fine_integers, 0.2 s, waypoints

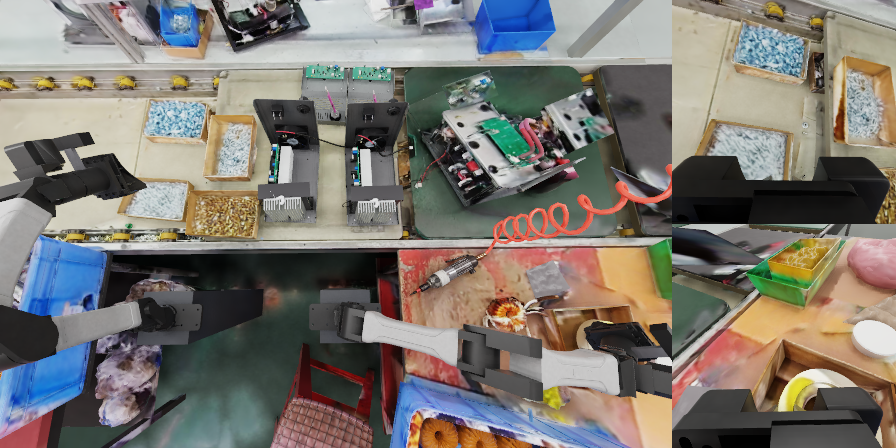R -27 -897 121, 42 -72 -55, -87 -49 -3, 18. L 342 301 182, 59 -13 -80, 7 -98 21, 23. Camera 82 -227 853, 23 0 -97, -1 -100 0
-2650,-89656,12124,20874,-12383,11402,1761,34216,30073,18174,28147,1887,9068,2325

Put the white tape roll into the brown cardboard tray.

-2548,-89320,11495,20826,-12361,11464,0,34219,30070,18163,28169,1886,9061,2360
